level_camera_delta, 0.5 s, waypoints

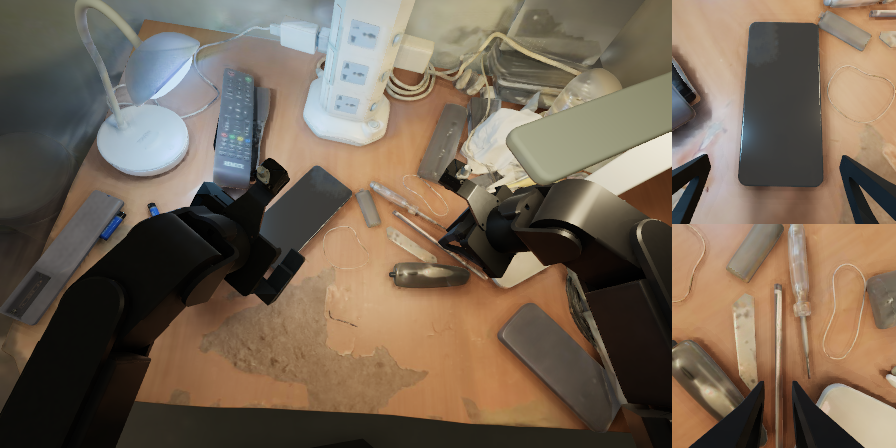R 226 440 179, -27 93 23, 61 -1 79, 21. L -36 436 167, 37 81 46, 78 0 -62, 99. Camera 480, 12 91 39, 99 -13 0

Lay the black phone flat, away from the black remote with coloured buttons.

R496527504499500499501 L510530510499501502500
